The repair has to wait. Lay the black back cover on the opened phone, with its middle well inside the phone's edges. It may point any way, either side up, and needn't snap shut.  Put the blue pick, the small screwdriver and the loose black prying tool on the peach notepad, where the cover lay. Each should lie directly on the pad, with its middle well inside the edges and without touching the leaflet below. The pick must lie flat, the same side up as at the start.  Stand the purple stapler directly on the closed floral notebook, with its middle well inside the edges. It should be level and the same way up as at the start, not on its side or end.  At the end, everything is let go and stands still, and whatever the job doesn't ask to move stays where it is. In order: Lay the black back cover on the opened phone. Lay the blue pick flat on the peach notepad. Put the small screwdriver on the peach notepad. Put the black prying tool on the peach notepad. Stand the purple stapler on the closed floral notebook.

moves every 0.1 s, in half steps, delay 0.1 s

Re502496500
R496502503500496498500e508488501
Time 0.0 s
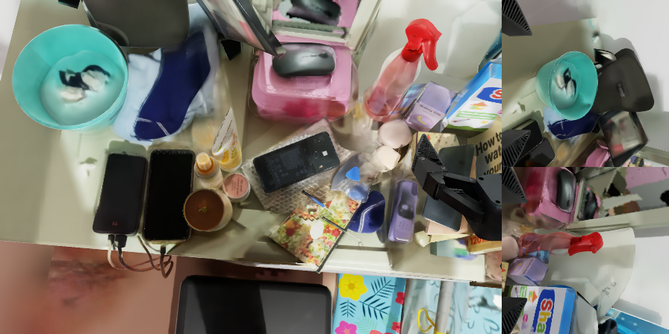C576 R567627299496559581600497507103e620623198 L397628288537558573589501454103e402637187

R493504507499492496500e517476504
R491506509497490494500e525462507
R491508511495486493500e532448510
R490508514495482491500e534436511
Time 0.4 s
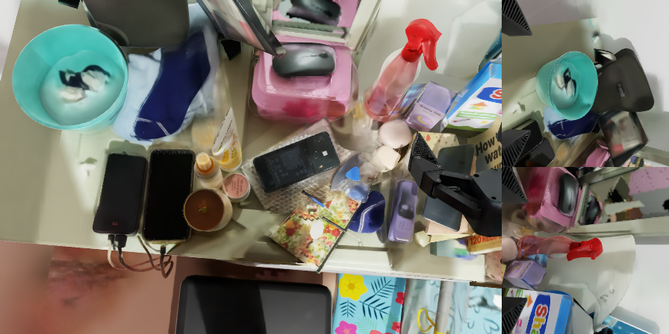C576 R565628301491560580599494515103e624616200 L397628288537558573589501454103e402637187

R488510514494480489500e536424511
R486512514494478489500e534412513
R488516512494476487500e531402516
R489520508492472483500e525394521
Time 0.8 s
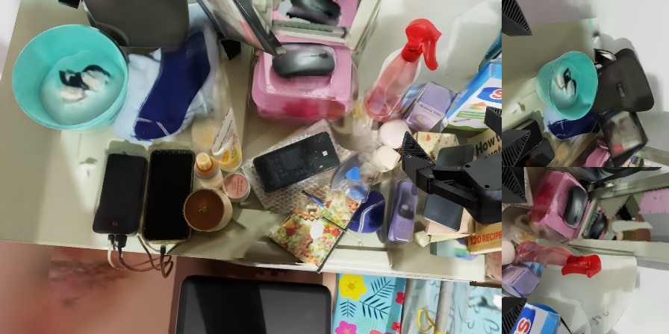C576 R562629303484563576595489529103e630602202 L397628288537558573589501454103e402637187

R488522504487470482500e518384526
R490524503487470482500e508378531
R494524501487468480500e498376531
R495530491483466478500e487374534
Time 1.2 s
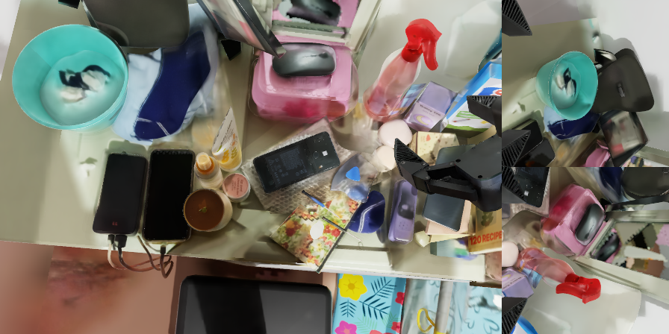C576 R557634304474572564582481554103e632576208 L397628288537558573589501454103e402637187

R504528487483466476500e476374534
R510526482480466475500e465378535
R514528474478468473500e455384537
R518526469476468473500e445392536
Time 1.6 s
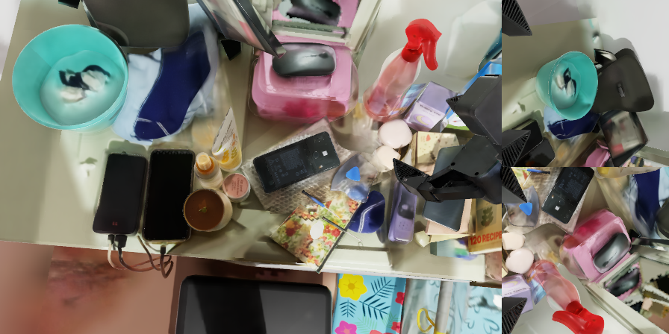C576 R558639300474584547562478575103e626552215 L397628288537558573589501454103e402637187

R523526464474470473500e438400535
R529520466474472473500e434410534
R533516461472474474500e432422532
R537512462472478476500e431432528
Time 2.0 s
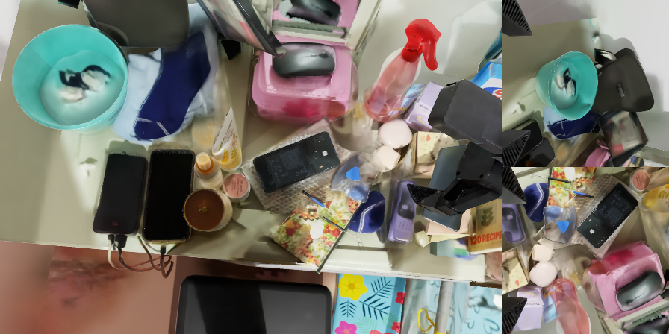C576 R562643292482595524540485590103e614534221 L397628288537558573589501454103e402637187

R537506464475480477500e433442526
R538502466479482477500e438452521
R532500471481486480500e446464518
R527498478484490484500e456472514
